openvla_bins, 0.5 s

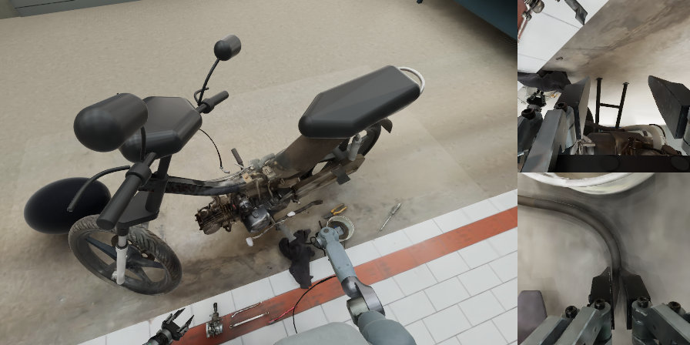R 351 398 1502, 7 31 95, 44 84 -31, 8. L -302 601 1104, 39 -16 90, -85 -44 29, 49. Camera 1493, 0 -55 -83

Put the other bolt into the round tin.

122 134 125 127 133 135 0 128 128 128 128 128 128 125
